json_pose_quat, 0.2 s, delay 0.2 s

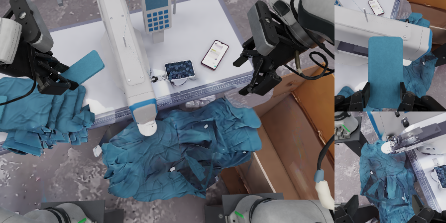R 353 -215 395, -11 47 -88, 99 -3 -14, 89. L 346 204 442, 15 -41 -90, -88 -47 7, 52. Camera 66 -11 926, 36 -3 -93, -4 -100 1
{"right": {"position": [0.353, -0.215, 0.395], "rotation": [0.215, -0.708, -0.662, -0.121], "gripper": 0.089}, "left": {"position": [0.346, 0.204, 0.442], "rotation": [0.143, 0.841, -0.494, 0.171], "gripper": 0.052}}

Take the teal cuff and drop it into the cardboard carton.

{"right": {"position": [0.347, -0.131, 0.489], "rotation": [0.255, -0.626, -0.713, -0.187]}, "left": {"position": [0.318, 0.072, 0.482], "rotation": [0.160, 0.768, -0.590, 0.191], "gripper": 0.011}}
